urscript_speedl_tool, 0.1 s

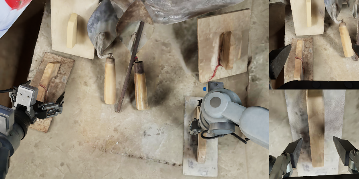R 213 1151 244, 2 100 -1, 100 -2 -6, 57. L -237 968 337, 26 58 77, 95 -1 -32, 101. Camera 1189, 0 95 32, 100 0 0

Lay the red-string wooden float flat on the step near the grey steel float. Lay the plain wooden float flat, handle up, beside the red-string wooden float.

speedl(in_tool([0.018, 0.000, -0.145, 0.09, 0.08, -0.04]), a=5) # right
rq_move(110) # right
speedl(in_tool([0.016, -0.010, 0.071, 0.00, 0.16, 0.02]), a=5) # left
rq_move(14) # left
